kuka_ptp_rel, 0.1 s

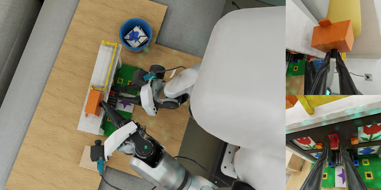R joints -27 -8 50 1 36 -44 9, 313 0 135, 91 22 -35, 12 -95 -27, 20. L joints -17 7 -15 -23 -78 38 24, 322 58 215, 83 -49 -27, 11 -34 94, 10. Camera 202 130 955, 6 -17 -98, -94 -34 0

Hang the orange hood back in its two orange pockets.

R: PTP_REL {A1 0.83, A2 -1.97, A3 -0.02, A4 -2.12, A5 0.17, A6 0.50, A7 0.31}
L: PTP_REL {A1 0.91, A2 -0.15, A3 -0.76, A4 -1.58, A5 0.52, A6 0.89, A7 -0.35}
L: GRIP(0.0)
